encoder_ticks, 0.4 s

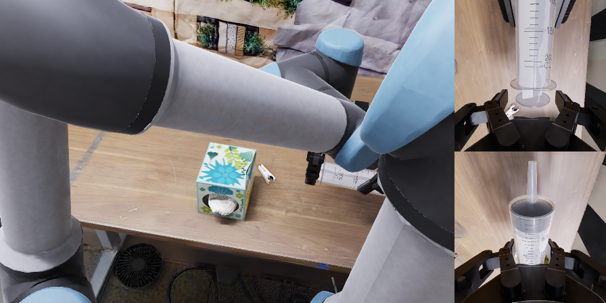R joints -207 -90 128 -116 -62 66, 436 -189 127, 5 49 -87, -100 9 0, 46. L joints -230 -75 108 -123 -90 45, 448 -78 126, -1 0 -100, -100 9 1, 72. Camera -119 0 713, 70 13 -70, 18 -98 -1
-302,1024,3505,723,1339,2800,46,-571,1195,3276,650,1022,2560,72

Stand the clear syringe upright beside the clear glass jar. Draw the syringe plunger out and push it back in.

-301,1025,3507,723,1341,2801,6,-569,1175,3267,679,1021,2568,72
